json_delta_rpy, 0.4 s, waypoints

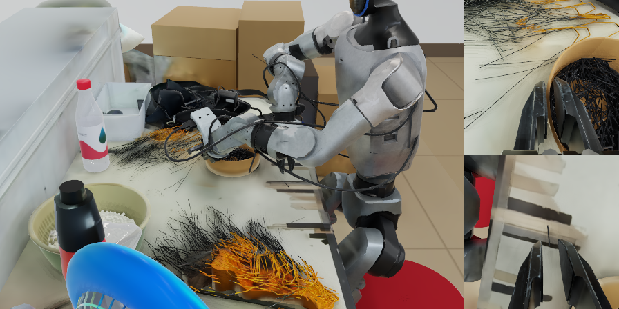R 155 -28 40, -4 33 -94, 99 14 0, 14. L 335 -114 40, 24 -74 -62, -90 -41 14, 6. Camera 367 914 612, -8 -87 -49, -100 9 0

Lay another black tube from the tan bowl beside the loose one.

{"right": {"position": {"x": 33.8, "y": -20.6, "z": 27.2}, "rotation": {"roll": 6.9, "pitch": -1.6, "yaw": -27.9}, "grip": 0.06}, "left": {"position": {"x": 0.0, "y": -0.2, "z": 0.0}, "grip": 0.05}}
